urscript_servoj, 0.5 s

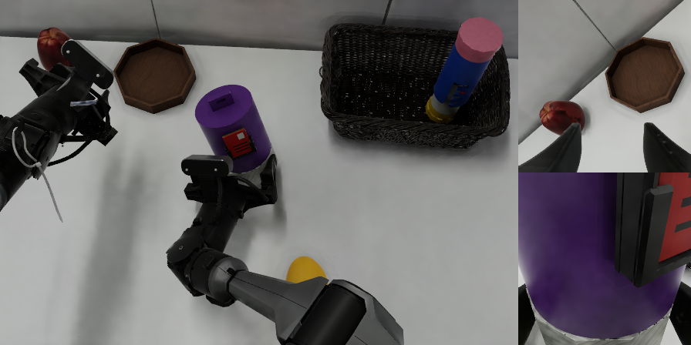R joints 59 148 -101 -86 64 109, 437 38 51, 90 -23 -37, -10 -94 33, 89. L joints -5 96 -62 17 10 24, 473 257 196, 77 -7 -64, -45 -76 -46, 41. Camera 16 -16 951, 41 3 -91, 7 -100 0
servoj([1.0360, 2.5862, -1.7577, -1.4935, 1.1154, 1.8962]) # right
rq_move(28) # right
servoj([-0.0888, 1.6756, -1.0896, 0.2908, 0.1726, 0.4212]) # left
rq_move(151) # left

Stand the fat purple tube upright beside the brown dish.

servoj([1.0596, 2.8453, -2.1869, -1.6216, 1.1179, 2.0147]) # right
rq_move(57) # right
servoj([-0.0716, 1.7140, -1.1761, 0.0898, 0.3528, 0.6217]) # left
rq_move(161) # left
